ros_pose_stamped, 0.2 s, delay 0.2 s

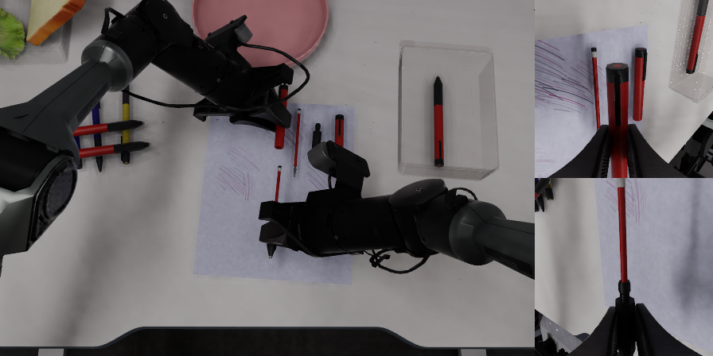R 245 -14 67, 14 68 -72, -6 -72 -69, 12. L 407 -20 66, -15 -69 -71, -4 -71 70, 12. Camera -2 -4 864, 37 0 -93, 1 -100 0
right_pose: {position: {x: 0.2451, y: -0.0145, z: 0.0665}, orientation: {x: -0.925, y: 0.054, z: -0.052, w: 0.373}}
right_gripper: {position: 0.0116}
left_pose: {position: {x: 0.4065, y: -0.0196, z: 0.0663}, orientation: {x: 0.924, y: -0.045, z: -0.061, w: 0.375}}
left_gripper: {position: 0.0116}

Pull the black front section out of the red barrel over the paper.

right_gripper: {position: 0.0000}
left_pose: {position: {x: 0.4084, y: 0.0002, z: 0.0670}, orientation: {x: 0.964, y: -0.036, z: -0.026, w: 0.261}}
left_gripper: {position: 0.0000}
